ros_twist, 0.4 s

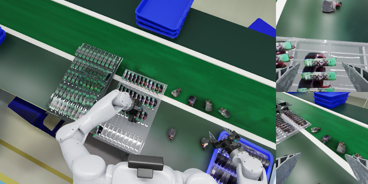R 262 -396 222, 76 31 -56, 39 -92 1, 82. L 347 33 74, -10 -49 -87, -98 22 0, 82. Camera 65 31 1258, 35 2 -94, 9 -100 1

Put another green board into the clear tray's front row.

right_twist: {linear: {x: 0.000, y: 0.000, z: 0.000}, angular: {x: 0.00, y: 0.00, z: 0.00}}
right_gripper: {position: 0.082}
left_twist: {linear: {x: 0.006, y: -0.019, z: -0.042}, angular: {x: -0.09, y: 0.03, z: -0.04}}
left_gripper: {position: 0.083}
